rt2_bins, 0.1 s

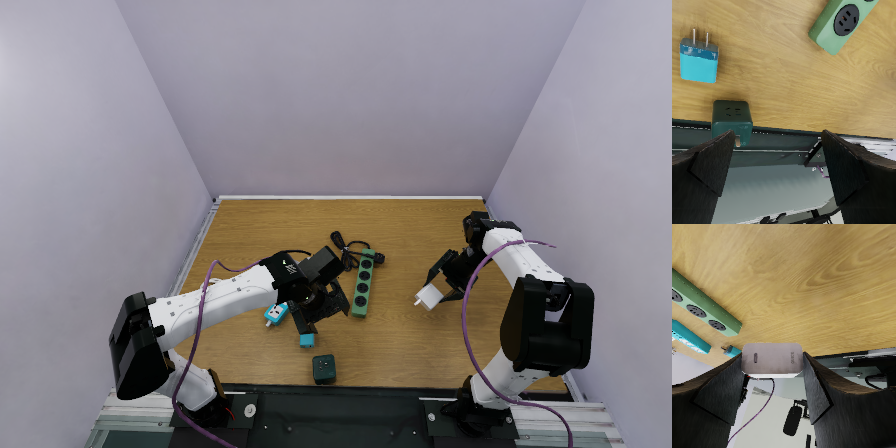R 280 -260 117, 6 31 -95, -68 -69 -27, 53. L 183 28 137, 24 -19 -95, 40 -87 28, 82. Camera -122 -21 828, 67 5 -74, 3 -100 -3

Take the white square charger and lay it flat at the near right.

0 124 122 122 126 135 134 132 122 129 124 133 133 120 0
